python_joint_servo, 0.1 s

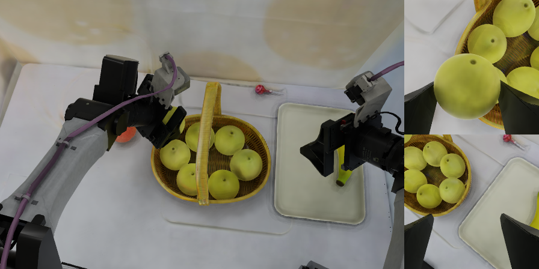R joints -25 66 69 -61 -47 -36, 263 -232 245, 64 51 -57, 50 -84 -19, 84. L joints -15 90 66 -29 30 26, 352 65 135, 38 -61 -69, -80 -60 8, 70. Camera 3 4 864, 40 -2 -92, -1 -100 2
right.servo_j([-0.441, 1.155, 1.211, -1.065, -0.828, -0.630])
right.gripper.move(0.084)
left.servo_j([-0.256, 1.575, 1.152, -0.500, 0.519, 0.459])
left.gripper.move(0.070)

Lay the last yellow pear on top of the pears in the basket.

right.gripper.move(0.085)
left.servo_j([-0.281, 1.547, 1.127, -0.444, 0.551, 0.406])
left.gripper.move(0.055)
